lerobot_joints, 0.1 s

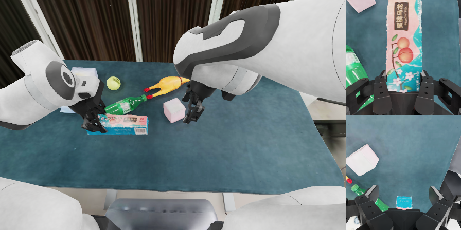R joints 16 -23 4 -157 30 136 41, 356 -70 216, -2 34 -94, -100 -3 1, 85. L joints -9 -18 13 -165 -28 144 69, 342 215 138, 2 -34 -94, -100 -3 -1, 44. Camera -69 -33 729, 62 1 -79, 4 -100 2
{"right_j1.pos": 15.7, "right_j2.pos": -22.7, "right_j3.pos": 3.9, "right_j4.pos": -156.5, "right_j5.pos": 30.3, "right_j6.pos": 135.7, "right_j7.pos": 40.8, "right_grip.pos": 100, "left_j1.pos": -9.5, "left_j2.pos": -18.4, "left_j3.pos": 12.7, "left_j4.pos": -165.1, "left_j5.pos": -28.3, "left_j6.pos": 143.9, "left_j7.pos": 69.2, "left_grip.pos": 52}

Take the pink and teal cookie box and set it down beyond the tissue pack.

{"right_j1.pos": 13.9, "right_j2.pos": -24.3, "right_j3.pos": 2.1, "right_j4.pos": -156.9, "right_j5.pos": 28.5, "right_j6.pos": 133.6, "right_j7.pos": 39.2, "right_grip.pos": 100, "left_j1.pos": -6.5, "left_j2.pos": -17.4, "left_j3.pos": 15.8, "left_j4.pos": -164.7, "left_j5.pos": -25.8, "left_j6.pos": 142.8, "left_j7.pos": 73.2, "left_grip.pos": 4}
